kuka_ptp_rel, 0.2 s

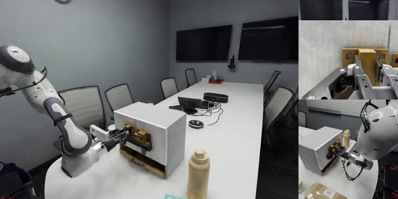R joints 45 62 -38 -133 -148 92 31, 628 -86 253, 98 -15 14, -15 -99 -2, 26. Camera 64 -586 664, 81 50 -30, 51 -86 -3

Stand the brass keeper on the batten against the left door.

PTP_REL {A1 0.47, A2 0.61, A3 -0.20, A4 0.40, A5 0.78, A6 0.36, A7 0.11}
GRIP(0.0)
